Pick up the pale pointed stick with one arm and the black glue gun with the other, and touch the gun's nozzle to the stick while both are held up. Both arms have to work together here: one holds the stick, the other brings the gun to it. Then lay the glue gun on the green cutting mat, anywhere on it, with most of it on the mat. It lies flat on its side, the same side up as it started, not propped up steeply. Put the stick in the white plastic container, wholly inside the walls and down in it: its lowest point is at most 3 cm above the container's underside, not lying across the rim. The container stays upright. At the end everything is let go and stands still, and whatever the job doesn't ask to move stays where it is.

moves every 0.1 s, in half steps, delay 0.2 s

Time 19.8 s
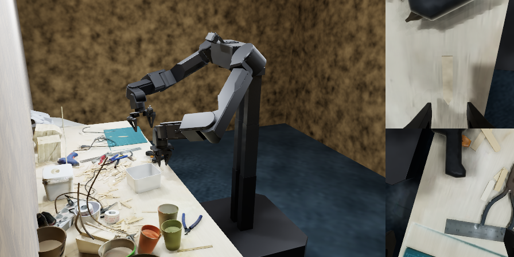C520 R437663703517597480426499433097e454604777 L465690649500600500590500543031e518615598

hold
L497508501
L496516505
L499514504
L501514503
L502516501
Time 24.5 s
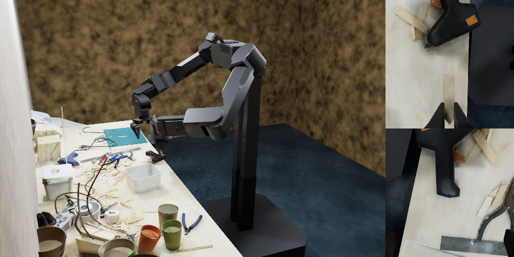C520 R442670693508599490424499436097e453605768 L462670652496590543590485541008e524607588

R530526470505496504486 L477478481516494503500
R523526478503496503486e497504471 L479478486514496503500
R517524483504496501491e496500475 L480482484510496501500
R510520491507496505500 L482484485510496501500
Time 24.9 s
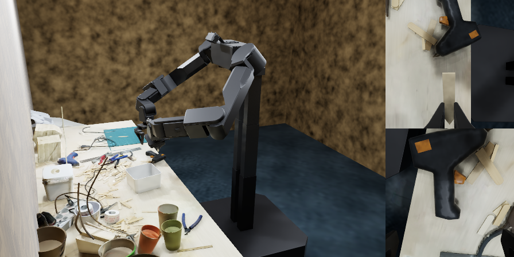C520 R446675687503600494424499435088e454609762 L459667649494584554589480540008e525606587

R502506484 L484486490508496503500
R505508485501498503490 L486486491506496502500
R504512489503498503490 L487484493508498503500
R505516487503498503494 L486484493509498503500
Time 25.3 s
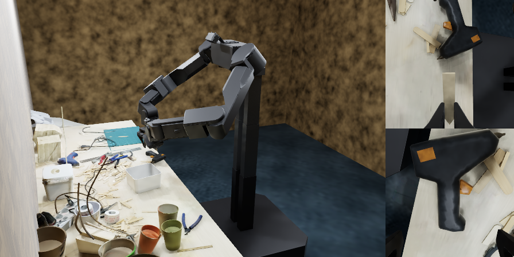C520 R447679687501600498425499434080e454610759 L457665648493580559589478540008e525606587

R507516487 L484486490508496503500
R510510491e496498486 L486488493
R509508493e498496489 L489488496
R508504494 L490488499
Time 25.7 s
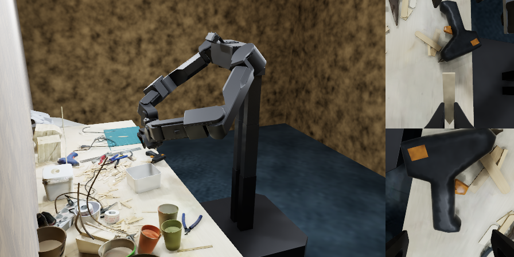C520 R447681686499600499425499434074e454610758 L456665647492578562589477540008e525606587

R499496491 L491488501
R499496491 L492488499
R499496491 L492488499
R501498492 L492490499
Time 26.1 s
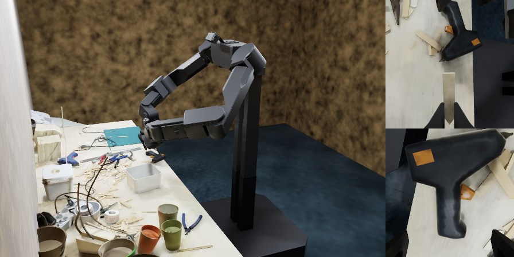C520 R448682687500600500425500434074e454610757 L456664647492578563589477540008e525605587

R505500493 L496494501
R504500495
hold
hold
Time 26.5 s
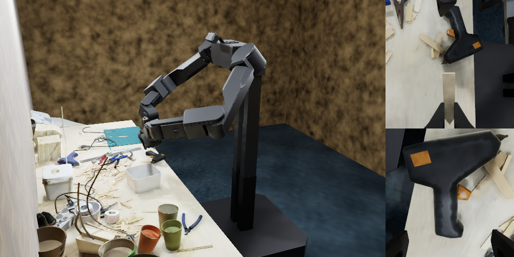C520 R448681686499600500425499434074e453610757 L455663647491577563589478541008e524605587

hold
R504520501 L500500500502500501500
R505538504 L500500500504500501500
R504550508 L500502500508500501500
R511554512 L503506499508498501500
R509544510 L501510496506498500500
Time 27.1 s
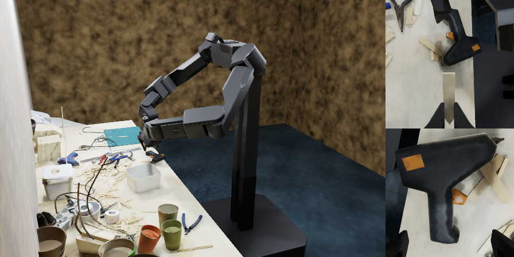C520 R447684685499600498425498433074e454610756 L455662647490576565589478540008e524605587

R504534508 L504508499506500500500
R502526505 L507514498
R506522506 L508514501503500499500
R508518507 L510514501
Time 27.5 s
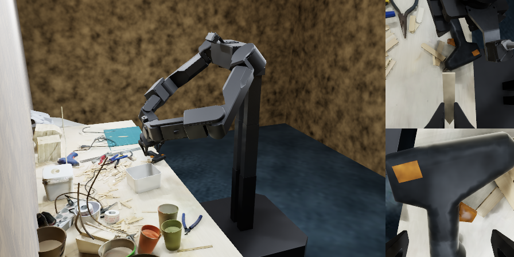C520 R447691685499600498425498434074e455613754 L454661647488572568589477539008e525605587

R506516506 L511518500
R504512506502500501460 L510514501
R504510506503500499460 L504508501
R507510505503500499460
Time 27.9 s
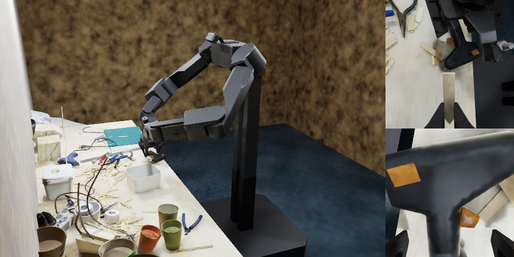C520 R448692686499600499425499434061e455613754 L455662647489572569589476539008e525606587

R507510505502500501460
R507510505501500498460
R507510505501500498460
R504484506 L498502506
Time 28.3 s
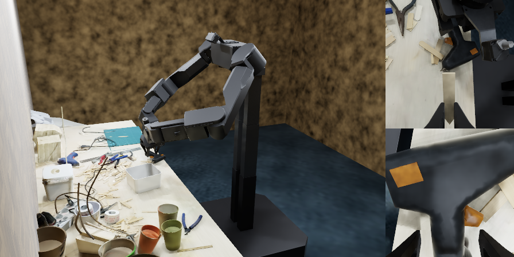C520 R448692686499600499425499434052e455613754 L455663647489572569589476539008e525606587

R504458506 L497502509
R492436497488488504490 L494504517
R477424492479476512490 L493504519
R466440501485486512490 L497504514
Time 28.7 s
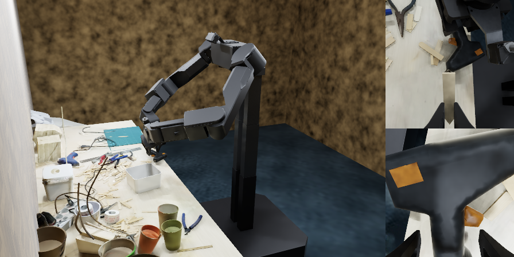C520 R451689685501600498428500431052e455612755 L454663648489572569589477539008e525606587

R465448496483484511490 L497504514
R473456493481478512490 L495506515
R477462500487486508490 L497504516
R470460500486488510490 L497504514
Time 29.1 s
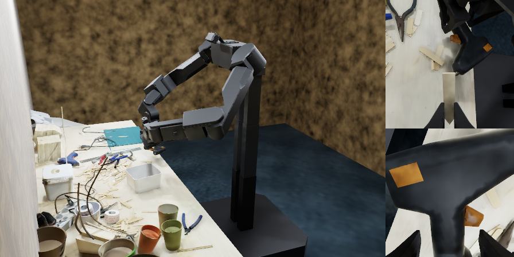C520 R447681684496599488437489423052e453608759 L453663650489572569589477539008e524607588

R471462498483484511490 L498506512
R475460500486484510490 L497506514
R478468503493492508490 L500506511
R483474500494492506490 L502506507
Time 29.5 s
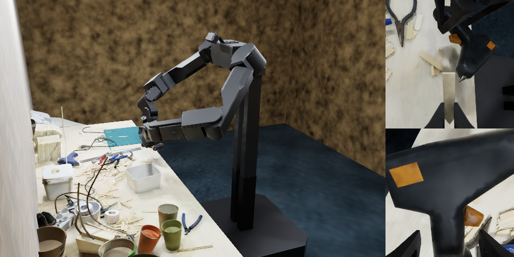C520 R443676682493597477448477418052e452605762 L452663653488571569589477539008e522608590

R486478504492490506490 L501506504
R478474507491492507490 L501506509
R478476507493492508490 L499506510
R481476506493492508490 L500506511
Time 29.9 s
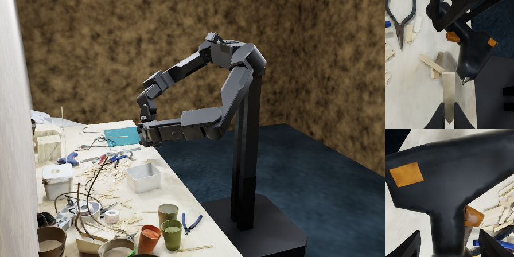C520 R442673681493596471453472416052e451603764 L452663653488571569589477539008e522608590

R484474503491492507490 L501506509
R485478505495494507490 L502506505
R487486508 L502506505
R490488505 L502504505
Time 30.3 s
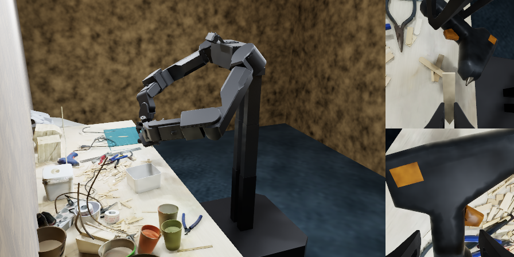C520 R441671681492594467458467416052e450601765 L451663654488571569589477539008e521608591

R492488506 L503504503
R492488506 L501504503
R490488505 L501502503
R492490506
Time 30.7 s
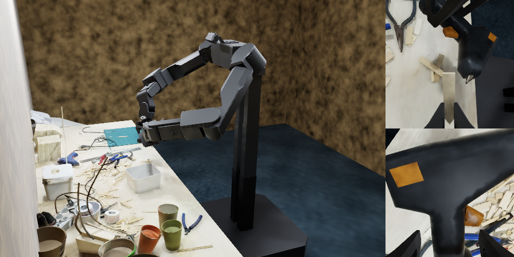C520 R440670681492594467459467415052e450600766 L451663654488571569589477539008e521608591

R494496504
hold
hold
hold
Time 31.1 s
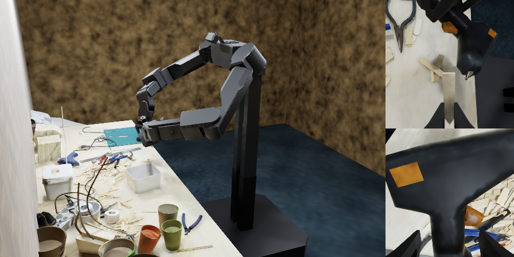C520 R439669681491594467459466415052e449599766 L451663655488571569589477539008e521608591

R494500498
R489498496
R487498495
R484498492
R486502493
R485502495
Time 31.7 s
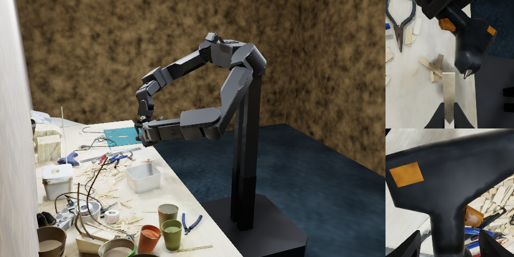C520 R438668681491594466460466415052e449598766 L451664655488571569589477539008e521608591

R487500489
R488500485
R491502484
R495498479
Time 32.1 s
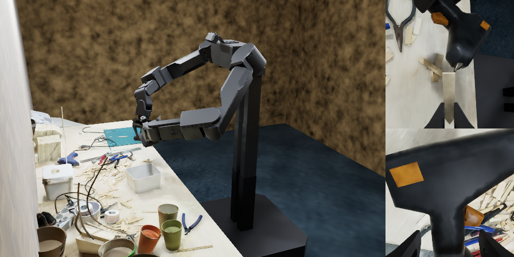C520 R435668681490594467459466415052e448597766 L451664655488571569589477539008e521608591

R497496480
R498496480
R502496484
R503498486
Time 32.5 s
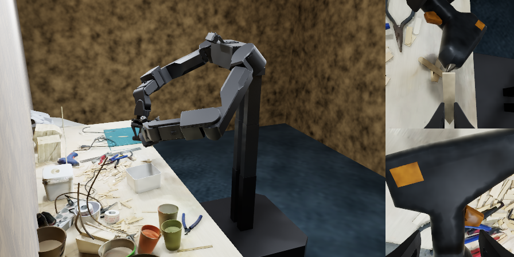C520 R434667680490594467459466415052e448596764 L451664655489571569589477539008e521608591

R506498483
R506498483
R507498481
R506498483
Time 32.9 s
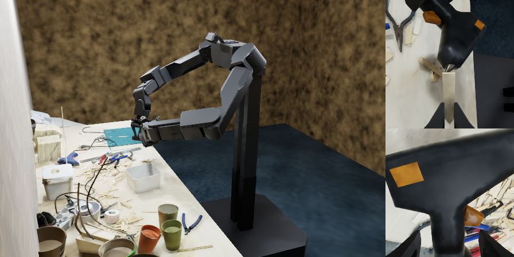C520 R434667680490594468460466415052e448596764 L451664655489571569589477539008e521608591

R504496482
R504496482
R503494480
R505494480
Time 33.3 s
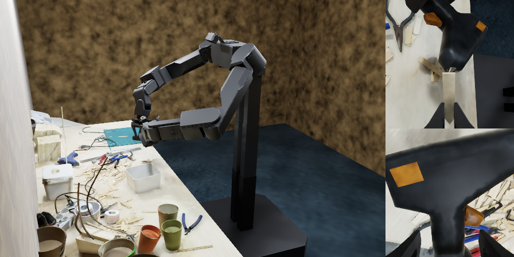C520 R434667679490594468460467415052e448596763 L451664655489571569589477539008e521608591

R503494480
R502494482
R502494482
R503496484
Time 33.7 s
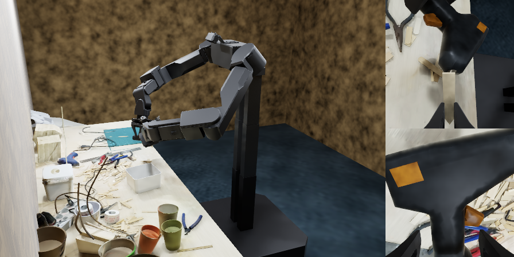C520 R435666679490594468460467415052e447596763 L451664655489571569589477539008e521608591

R503498484
R503498484
R502498488
R501498492
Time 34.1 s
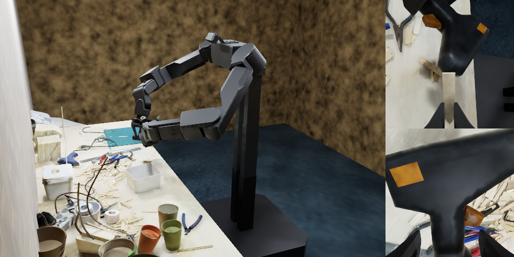C520 R435666678490594468460467415052e447596762 L451664655489571569589477539008e521608591

R500498494
R500496494
R502496494
R502496494
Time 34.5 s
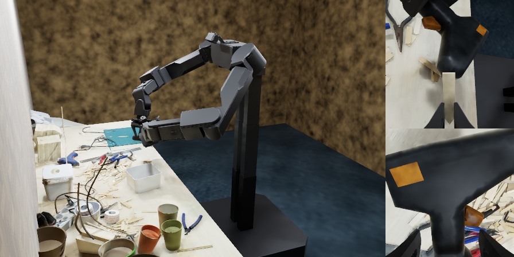C520 R435666677490594469459467415052e447596761 L451664655488571569589477539008e521608591

R500500500
hold
L501500498
L501498496
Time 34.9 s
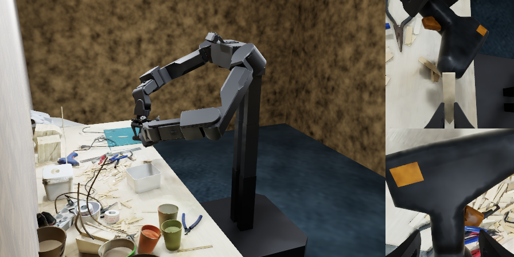C520 R435666677491594468459468415052e447596761 L451664655488571569589477539008e521608591

L499498496
L499496496
L499494496
L500492494
L500492494
L498492495
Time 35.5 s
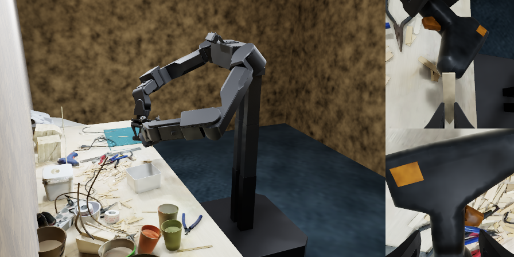C520 R435666677491594468459467415052e447596761 L451663654489571569589476539008e521608591

L497492497
L499494497
R496502530503502499490 L501490479
R491502556 L503486461497500501500
R482508583505516498490 L496492446487498500500
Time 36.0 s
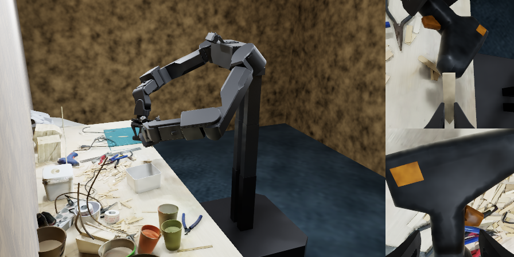C520 R435666677491594467459467415052e448596762 L452663654489571569589476539008e521608590

R472516596512526496490 L489494441481498500500
R488520576510524491490 L485492452483498500500
R493528574510526489490 L486498450481498500500
R490528581511530487490 L488504445477498498500
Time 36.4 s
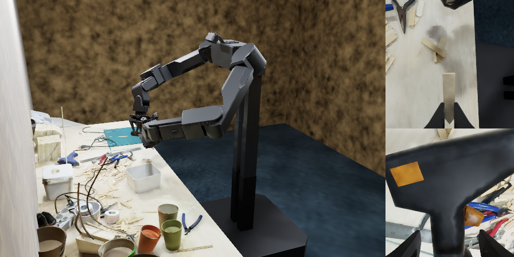C520 R431664689488595470451468419052e449595771 L453663647491576564589478540008e523605588

R484526575510526491490 L485500452481496500500
R481528578512528491490 L485498452481496500500
R484528581512532489490 L489502447477498498500
R485528573510526491490 L488500451481498500500
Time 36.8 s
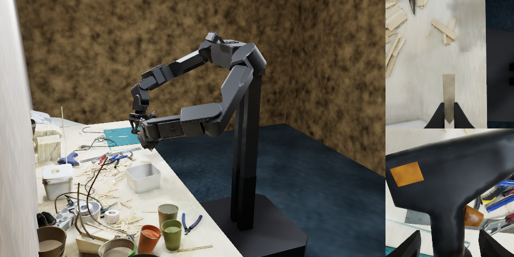C520 R429666700489596476437474427052e451596779 L452664640492583555589481542008e521602587

R483528583512528489490 L484498450479496499500
R483526585513532488490 L486502444475496498500
R484526575512526491490e518510532 L487500453481498500500
R484528581512528491490e520510534 L487500453481496500500
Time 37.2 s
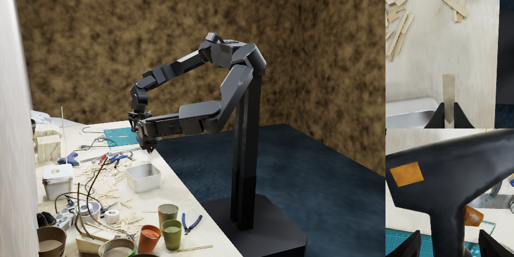C520 R426667710490598482424481438052e454596785 L452665633495590543589485544008e520600586

R490528581509532486490 L488502445477496498500
R487526578510526491490 L487498453482498498500
R483528585512528491490 L486496450481498500500
R486528586512530489490 L486500449478498501500
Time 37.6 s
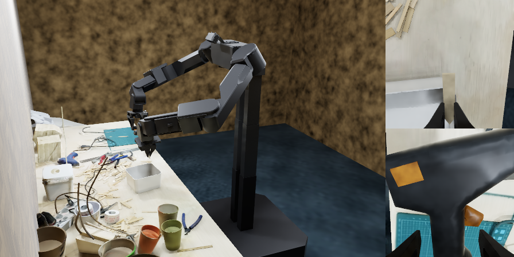C520 R423669722492599488414487451052e456596790 L451667627496595531588489545008e519597586

R489528579512526489490 L489498460483498500500
R487532585512528489490 L487498459484496498500
R486536586510530489490 L484496454479496499500
R489538592510528489490 L485498452479498499500
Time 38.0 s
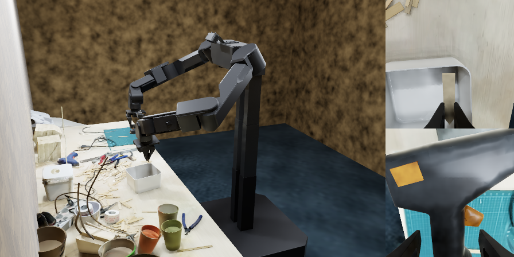C520 R420671733495600494407493465052e458595795 L451668620498598520589493546008e518595586

R490540583510522491490 L486496467485500501500
R492540565506514494490 L486496474487498500500
R497540552506510496490 L486494478489498500500
R502536547506508494490 L486494480491498501500
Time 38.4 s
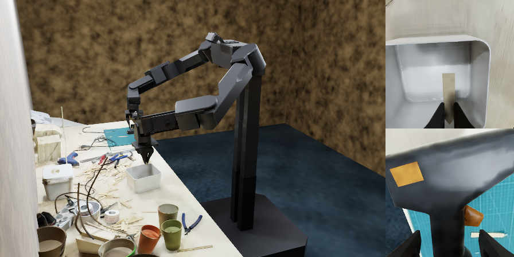C520 R416676744498600497402497478052e459594797 L450669613499600508588496547008e517594586

R502530541508508494490 L487492483493500502500
R503528535506506496490 L487494483493500502500
R505528529504504495490 L486492486495498502500
R506530530506502496490 L488492487495498502500
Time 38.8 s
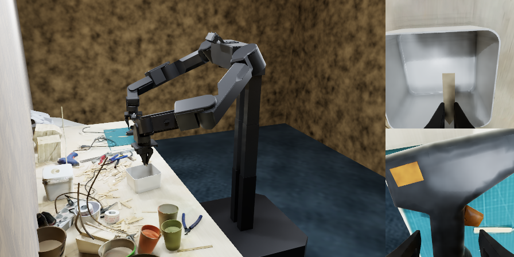C520 R415679749498600498402498482052e460595797 L450669610500600504588498547008e516593586

R506530530506502496490 L488492487496500501500
R509532529505502493490 L488492485494500500500
R510528525506502496490 L486492486493498502500
R510524519506504496490 L486492491
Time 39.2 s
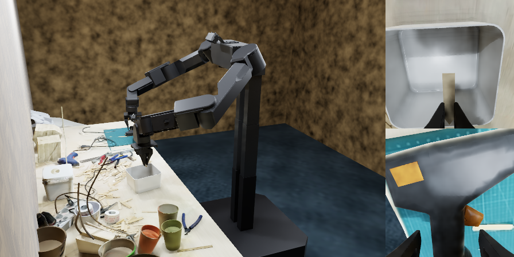C520 R413681751498600498402498482052e460595797 L450670609501600502588498547008e516593586

R515520512504500495490 L489492494
R516518510504500495490 L489492494
R513518511504500495490 L489492494
R513518511504500495490 L491492495
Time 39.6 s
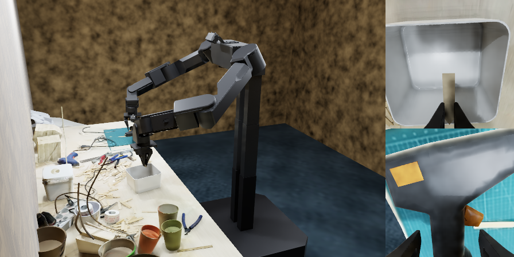C520 R413682753498600499401498483052e460596797 L449669608501600500588499548008e515593587

R510514508 L494496498
R507510505
R504506501
hold
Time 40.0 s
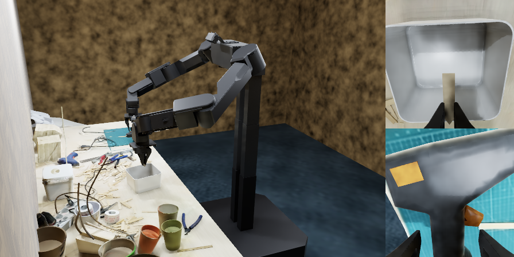C520 R414683754499600500401499483052e460596797 L448668608500600500588500548008e515592587

hold
hold
R500512500 L501526496
R498522499 L502550494502496501500
R501530498498502499490 L509570499503496497500
